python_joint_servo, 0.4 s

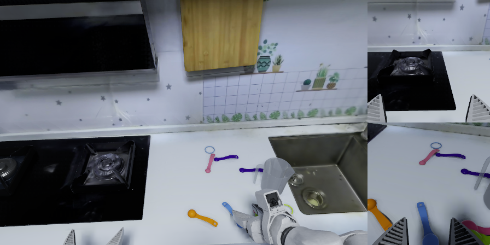R joints 61 -82 -166 -153 79 3 -56, 415 -160 94, 69 18 -70, 24 -97 0, 59. L joints 128 -3 -9 -163 -5 17 -6, 334 260 168, 92 -1 -39, -2 -100 -1, 119. Camera 10 26 807, 76 -1 -64, -5 -100 -3
right.servo_j([1.070, -1.428, -2.899, -2.662, 1.378, 0.049, -0.981])
right.gripper.move(0.059)
left.servo_j([2.241, -0.051, -0.158, -2.838, -0.091, 0.298, -0.110])
left.gripper.move(0.119)

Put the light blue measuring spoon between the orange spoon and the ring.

right.servo_j([1.073, -1.427, -2.900, -2.664, 1.384, 0.049, -0.987])
right.gripper.move(0.060)
